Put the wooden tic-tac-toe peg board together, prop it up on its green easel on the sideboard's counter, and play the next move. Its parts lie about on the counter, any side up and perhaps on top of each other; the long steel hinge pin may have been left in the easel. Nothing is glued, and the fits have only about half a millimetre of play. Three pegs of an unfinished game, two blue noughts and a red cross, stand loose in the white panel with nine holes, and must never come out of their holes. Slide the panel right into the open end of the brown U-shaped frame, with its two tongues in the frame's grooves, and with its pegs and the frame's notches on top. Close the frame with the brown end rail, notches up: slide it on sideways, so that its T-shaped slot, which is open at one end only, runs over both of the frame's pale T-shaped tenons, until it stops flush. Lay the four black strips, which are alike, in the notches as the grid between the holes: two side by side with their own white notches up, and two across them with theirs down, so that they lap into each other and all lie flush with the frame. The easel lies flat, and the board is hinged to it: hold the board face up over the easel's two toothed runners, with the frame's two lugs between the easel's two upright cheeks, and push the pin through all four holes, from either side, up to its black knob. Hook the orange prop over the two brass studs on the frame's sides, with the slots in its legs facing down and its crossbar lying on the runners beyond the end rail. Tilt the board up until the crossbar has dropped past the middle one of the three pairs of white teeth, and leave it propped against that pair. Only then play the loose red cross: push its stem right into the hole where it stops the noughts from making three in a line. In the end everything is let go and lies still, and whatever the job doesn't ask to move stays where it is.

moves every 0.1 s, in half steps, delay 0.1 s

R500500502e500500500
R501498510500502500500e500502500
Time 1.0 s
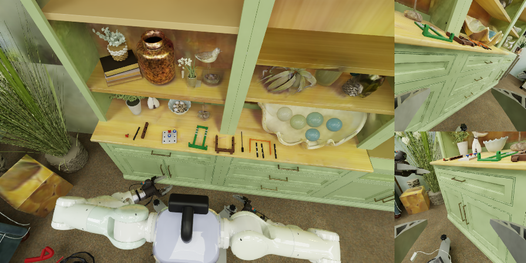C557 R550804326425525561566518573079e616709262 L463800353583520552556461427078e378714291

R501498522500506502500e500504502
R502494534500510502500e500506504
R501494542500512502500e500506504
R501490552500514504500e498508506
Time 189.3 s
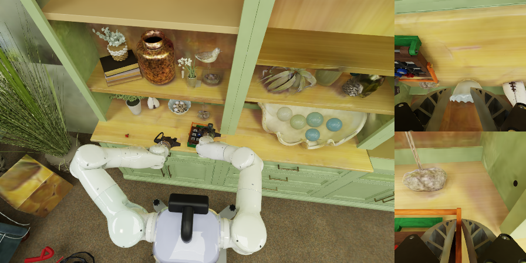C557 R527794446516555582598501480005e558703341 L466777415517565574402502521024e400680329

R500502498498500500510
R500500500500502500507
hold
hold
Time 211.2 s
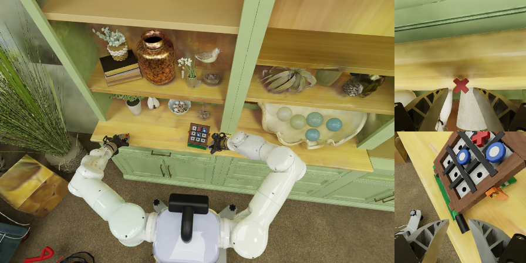C557 R523785407448577539560500580024e585674326 L385800432526551582405500531018e390706320

L500500500500500500482
hold
hold
hold
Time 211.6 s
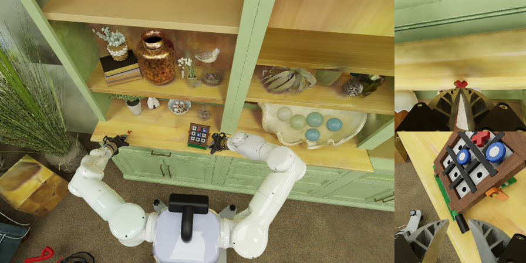C557 R523785407448577539560500580024e585674326 L385800432526551582405500531000e390705320

L500484500
L500468500
L496458500
L494458498
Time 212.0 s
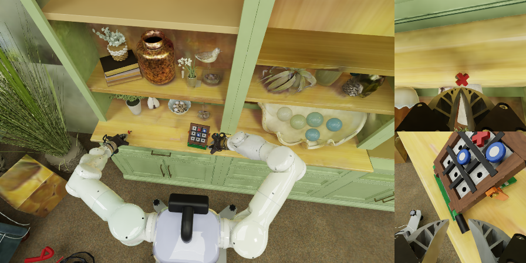C557 R523785407448577539560500580024e585674326 L385795432527551582405500531000e389703319

L496474498
L496492498
L498502496
L498504496
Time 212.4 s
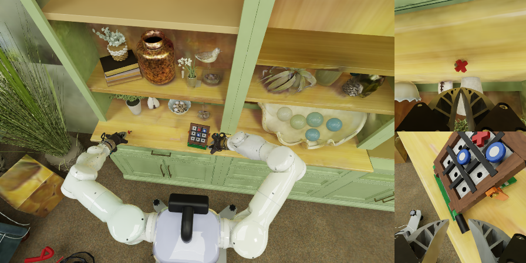C557 R523785407448577539560500580024e585674326 L385791432527550582405500531000e387700317

L498504498
L498502498
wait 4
L500500500500500500532
L500500500500500500532
L500500500500500500522
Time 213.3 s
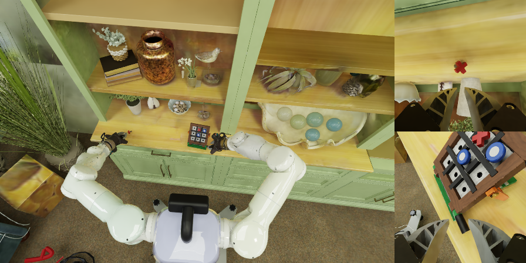C557 R523785407448577539560500580024e585674326 L384792432526551582405500531026e387700317

L500500500500500500505
hold
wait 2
L495500484
L490500469498500502500
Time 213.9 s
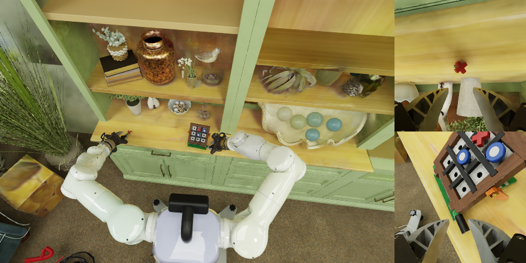C557 R523785407448577539560500580024e585674326 L385792431527551582405500531031e387699316

L488500475490500503500
L494498492484500503500
L502494506482500507500
L506498508480502507500
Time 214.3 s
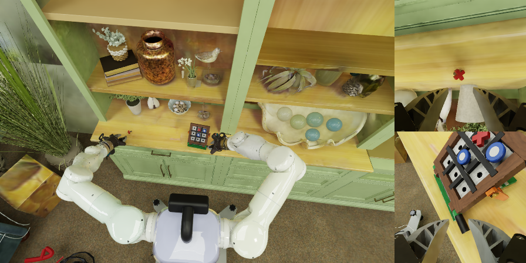C557 R523785407448577539560500580024e585674326 L382793427524561576405500530031e386696315

L509496512480502507500
L505496512478502507500
L507494514479502509500
L505494514479500509500
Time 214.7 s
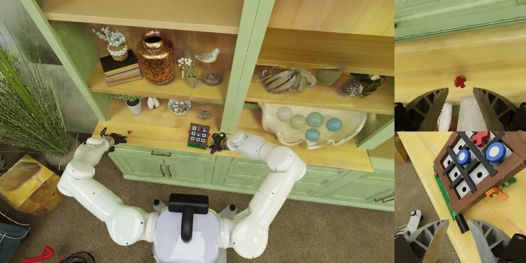C557 R523785407448577539560500580024e585674326 L383794427521574564405500531031e388692319

L507494512488502505500
L505494510
hold
hold
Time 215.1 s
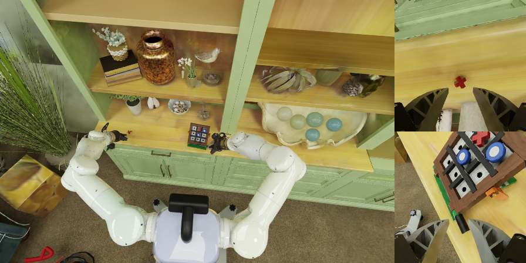C557 R523785407448577539560500580024e585674326 L383793429519578560405500531031e391691322

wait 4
L505500510504504504500
L507500520507508510500
L507502520507510512500
L507500520507510512500
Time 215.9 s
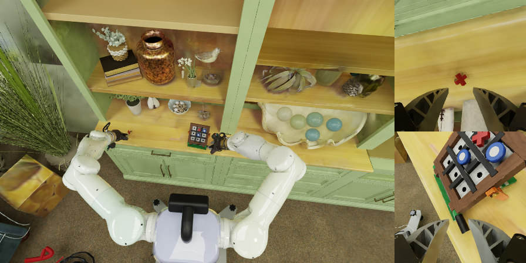C557 R523785407448577539560500580024e585674326 L385793432519576562407494536031e392691323

L503502520505510512500
L505502522507510512500
L505502514504506508500
L502504502
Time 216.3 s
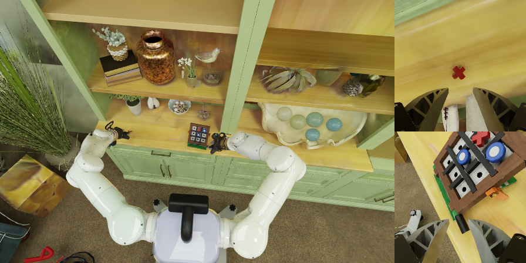C557 R523785407448577539560500580024e585674326 L386793436518574564410486541031e394692325

hold
hold
hold
L500500500500490502488
L502500500500478506488
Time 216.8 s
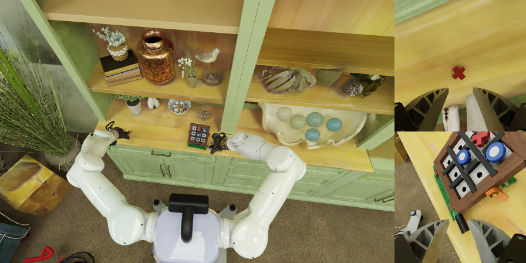C557 R523785407448577539560500580024e585674326 L385794436514575565409485538026e394691325

L510498501502468506492
L514496501502464506500
L518496501502472504500
L518496503502480502500
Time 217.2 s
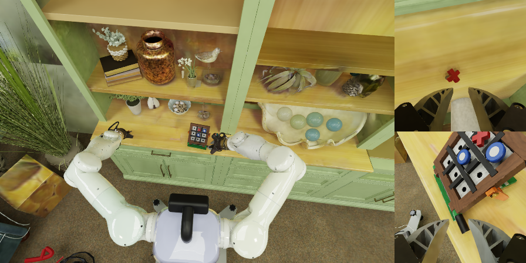C557 R523785407448577539560500580024e585674326 L386793436495574567403479515019e394688325

L512498501502476504500
L514498501502470506500
L518500501502474504500
L518502503502480504500
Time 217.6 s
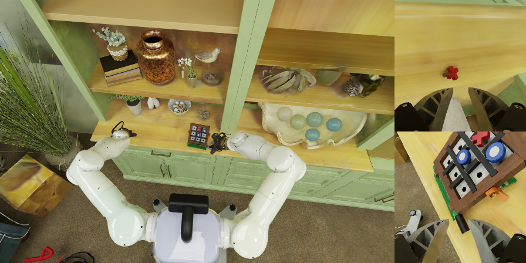C557 R523785407448577539560500580024e585674326 L386793436479572566403475496019e396688328

L512502501502476504500
L516502501502472506500
L516502503502476504500
L516502505500480504500
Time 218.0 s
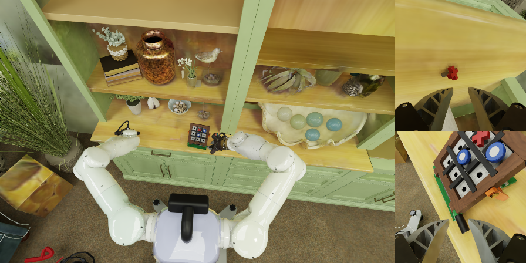C557 R523785407448577539560500580024e585674326 L388793435464570561407472477019e402690332

L508498504502474506500
L514498503502470506500
L514502503502474504500
L514500505502480504500
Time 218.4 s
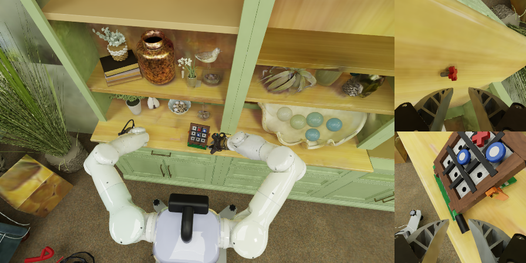C557 R523785407448577539560500580024e585674326 L388793435449568554414468459019e409694338

L510500503502472506500
L512500503502464508500
L518502505502470508500
L518502505502474506500
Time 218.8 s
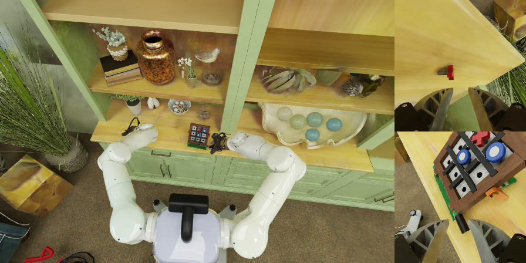C557 R523785407448577539560500580024e585674326 L389793435435564542428465441019e419699343

L512502503502486502500
L510502505
hold
hold
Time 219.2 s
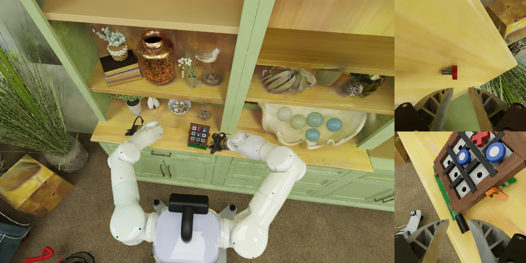C557 R523785407448577539560500580024e585674326 L390793436432563538432464436019e425704345

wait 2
L496514504
L491528511498500500500
L490534509
L492530506
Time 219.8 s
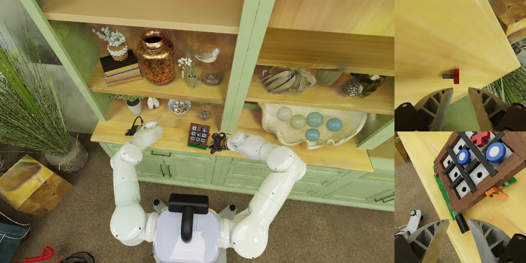C557 R523785407448577539560500580024e585674326 L388797437432563538432464436019e427708345

L494524504
L494518502
L498510502
hold
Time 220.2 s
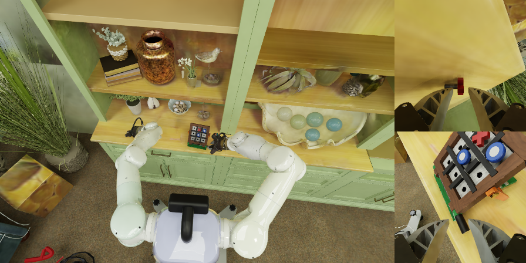C557 R523785407448577539560500580024e585674326 L387800438432563537432464437019e430712345

L500500500500500500481
L500500500500500500481
L500500500500500500493
L500500500500500498494
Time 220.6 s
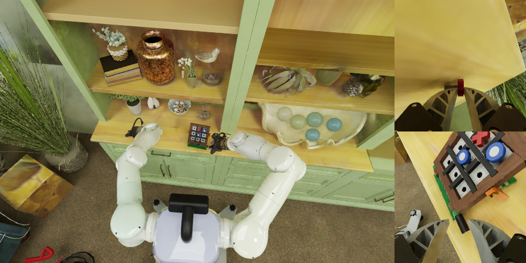C557 R523785407448577539560500580024e585674326 L387800438432563538432464436007e430711345

L500500500500500498494
L504482496
L509466489
L509454489
L507454490
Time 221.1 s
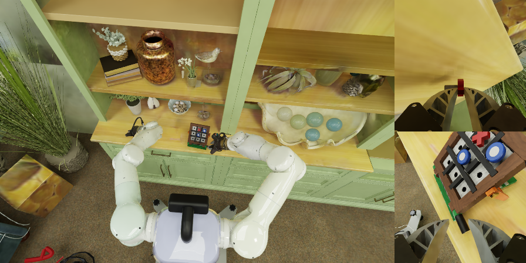C557 R523785407448577539560500580024e585674326 L390796436432564537431464437007e427707345

L502470496
L496488500
L496498498
L496498498
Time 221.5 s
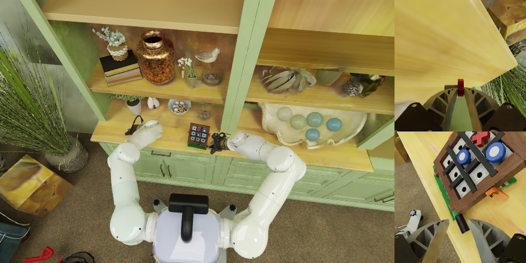C557 R523785407448577539560500580024e585674326 L390792436433564537431465437007e425703345

L496498500
L496496500
L496498500
hold
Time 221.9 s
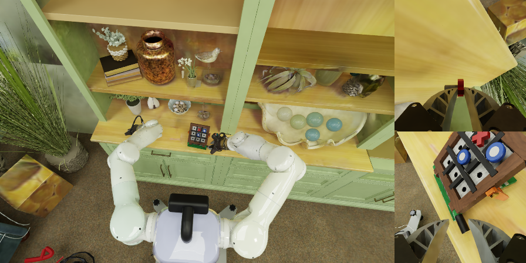C557 R523785407448577539560500580024e585674326 L390792436432564537431464437007e424703345

hold
hold
R488500501510500499511 L512498497500496492494
R476500503518498499511 L526498494499490484494
R462500496526498498507 L544494493498484474494
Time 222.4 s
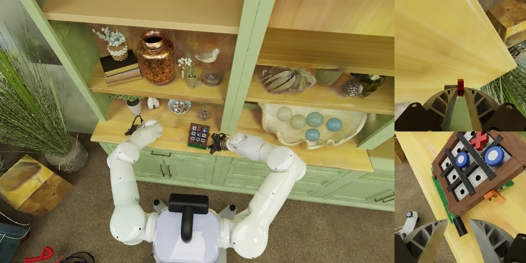C557 R521785408449574544559494580034e585675326 L392792435434567535432467435007e424702345

R458500499534498498500 L554492491498480466494
R459504490526498500500 L554490495500480468494
R469508490518498501500 L544490495500482472494
R470504498520498499500 L536494496499486478494
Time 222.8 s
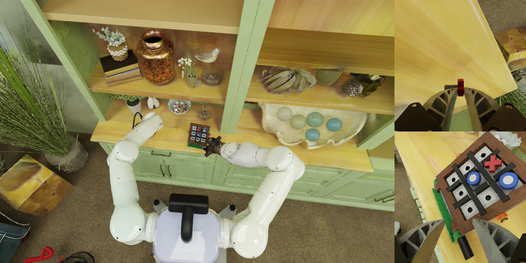C557 R514784409449563558559477577035e584677328 L402791433446580525436480426007e424700345

R466504496524498499500 L530494498501488482494
R466504494522498499500 L538494496501486478494
R469506492520498499500 L548494491498484472494
R470502498522498499500 L540492494498484474494
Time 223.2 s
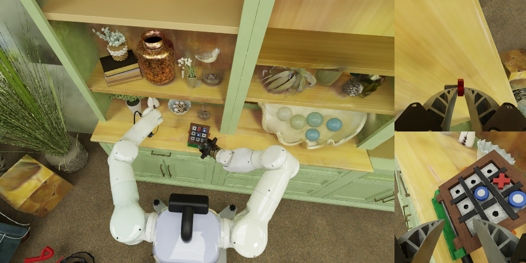C557 R508784410450553568558463572035e581680331 L409790431457588520441490420007e424699345

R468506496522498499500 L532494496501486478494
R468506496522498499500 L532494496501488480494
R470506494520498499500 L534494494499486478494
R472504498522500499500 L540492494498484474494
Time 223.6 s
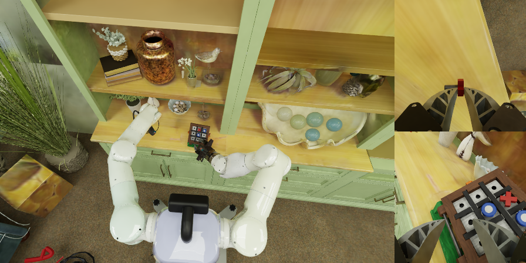C557 R502784410449541576557451565035e576686335 L416789430470594516448498415007e424698345

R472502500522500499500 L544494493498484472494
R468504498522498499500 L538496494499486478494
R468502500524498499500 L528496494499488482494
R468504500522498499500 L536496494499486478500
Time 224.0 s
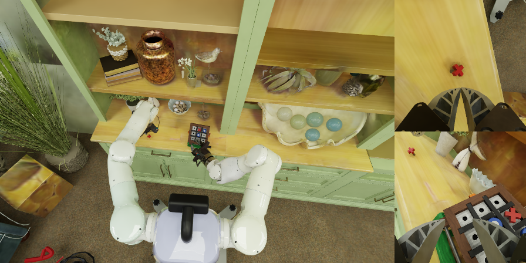C557 R496783411450528582557439556035e569693338 L423788428484598513457504410000e423698344

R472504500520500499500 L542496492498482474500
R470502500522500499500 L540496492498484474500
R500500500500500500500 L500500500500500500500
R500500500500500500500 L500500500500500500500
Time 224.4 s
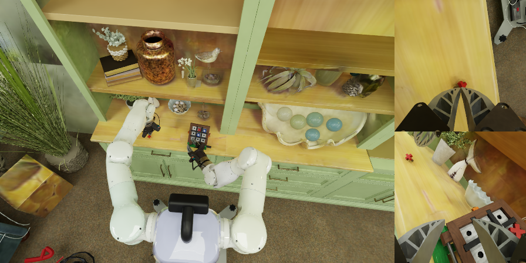C557 R491785410449521583556434551035e564699340 L427788427494599511465508407000e422698344

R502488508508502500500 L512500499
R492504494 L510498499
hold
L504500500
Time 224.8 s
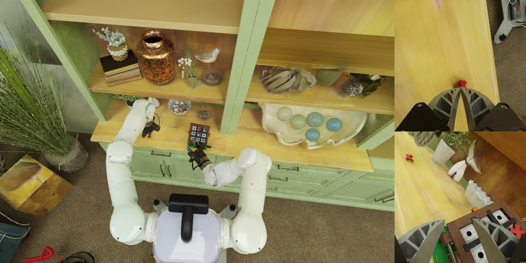C557 R492783411450518585556433548035e564699340 L428787427495599511466509406000e422698344

L506500500
L506500500
hold
hold
hold
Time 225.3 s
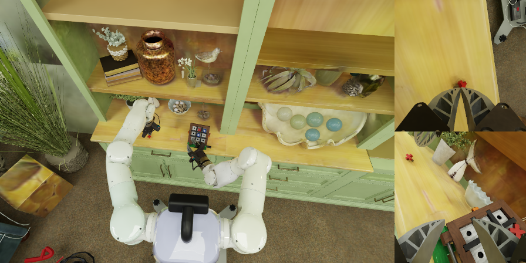C557 R492783411450518585556432548035e564699340 L429787427496599511466509406000e421698344

hold
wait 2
R514494505494502498490 L498502500504490494535
R529488508488502495490 L498502500507482490535
R549478515481504489493 L492504498511472485525
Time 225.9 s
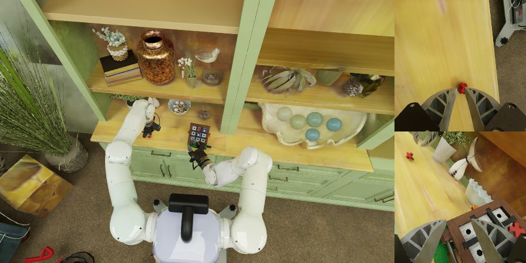C557 R494782412451523584555433550026e566695339 L429788428498599513473512405028e418699342

R559474517475504487500 L494504498515466479506
R555474519479504489500 L492506496513470481500
R549480515481504489500 L490506495509476485500
R539490510483504491500 L494504496509480487500
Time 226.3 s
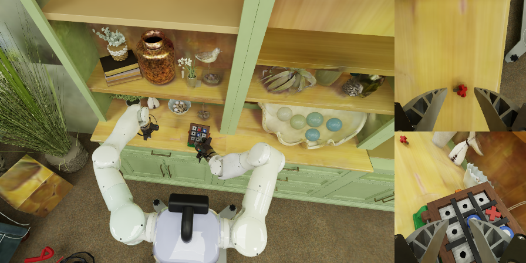C557 R505779414456541580550438560025e572681335 L429789427507597523496523403034e408699337

R535488510488504493500 L494502498509480487500
R541492510485504491500 L494504496509476485500
R549492513481504489500 L494504496511472485500
R545490515483504491500 L492504496509476487500
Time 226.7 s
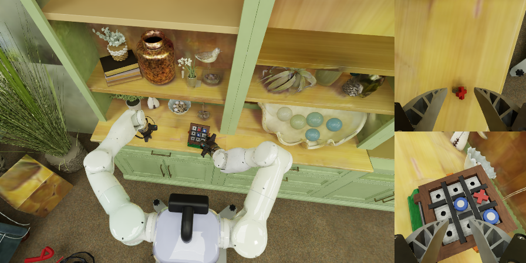C557 R513778416461553575547442566025e575674332 L429789428512594532516530406034e401701332

R537490516488504493500 L494504496507482490500
R539496514486504493500 L494504498509478487500
R543496513484504493500 L496504496511472483500
R555498519479504489500 L492504496511476485500
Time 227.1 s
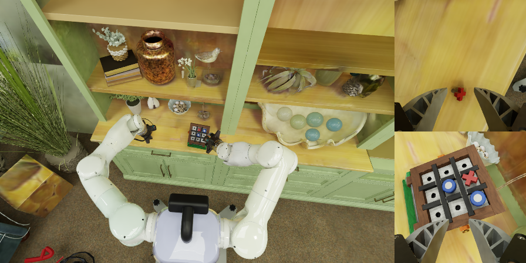C557 R521778418466564569546447571025e576668329 L428790428515590540535533412034e395704326

R563504520477504485500 L492504496509482489500
R555502523481506487500 L494504496509478487500
R541504518485504491500 L496504496509474485500
R519502509492502496500 L494506494509476485500
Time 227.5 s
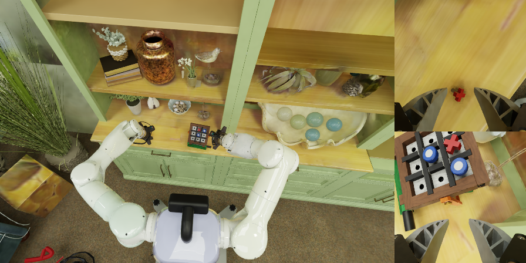C557 R532780421474576559543454578025e575666328 L428790428516586549552535422034e390707320

R506498504 L494506496509478487500
L492506494509478487500
L494504494509478487500
L494506494509476487500
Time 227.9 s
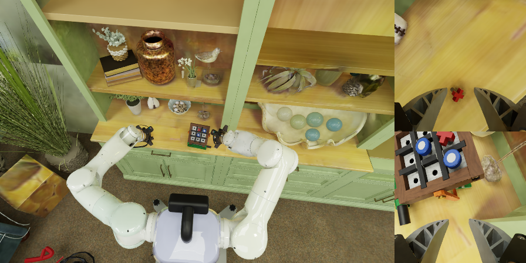C557 R533779422475577559544455578025e575665328 L427791427515580558567534434034e387710315

L494506496509474485500
L496506494507478488500
L494506496507482490500
L496504496509478487500
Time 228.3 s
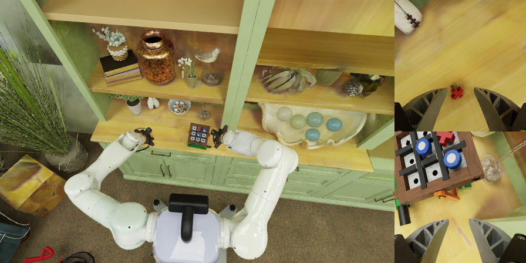C557 R533779422475577559544455578025e575665328 L426791427513575565580531448034e385713311

L494506496511472485500
L498506494509476487500
L498506492505482490500
L496504496509478487500
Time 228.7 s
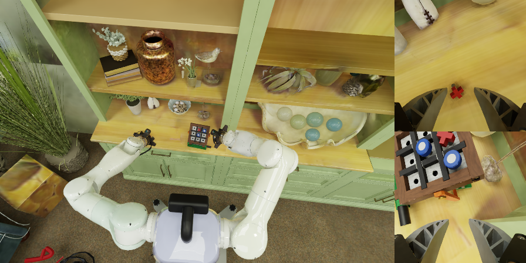C557 R533779422474577559544455578025e575665328 L426792427508570571590526465034e385715308

L494504498511474485500
L498508494509476485500
L498506496507478488500
L500506494507478490500
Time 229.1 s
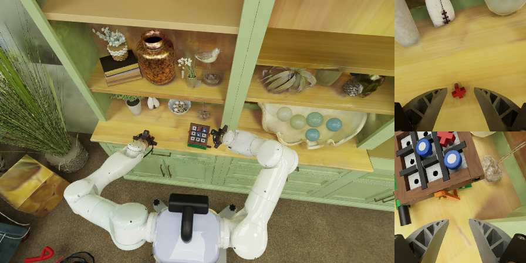C557 R533779422474577559544455578025e575665328 L424793427501563577597518484034e385718306

L500504496509478487500
L502506496511474483500
L498508496513466481500
L504510494511472483500
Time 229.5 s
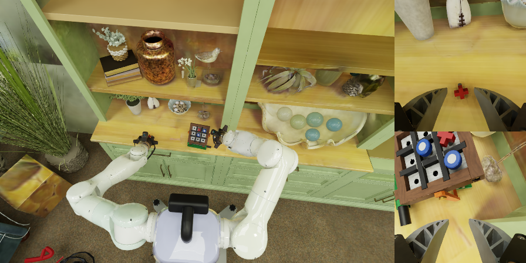C557 R533779422474577559544455578025e575665328 L423793427491556582600507506034e386721306

L508510494509478485500
L502504496504488492500
L506502498
hold
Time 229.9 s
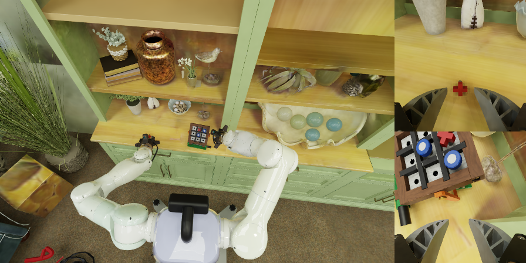C557 R533779422474577559544455578025e575665328 L423794426487555583599500516034e387724306

hold
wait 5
L496514508
L493528516498498498500
L493532518
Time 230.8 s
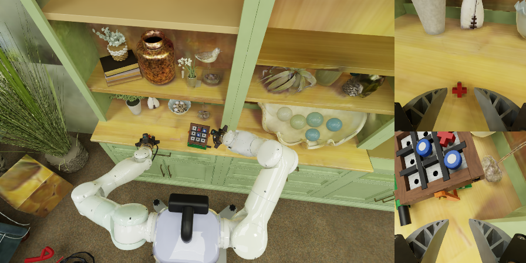C557 R533779422474577559544455578025e575665328 L423796428487555582599500516034e388725307

L497530516
L499524510
L498520508
L500512504
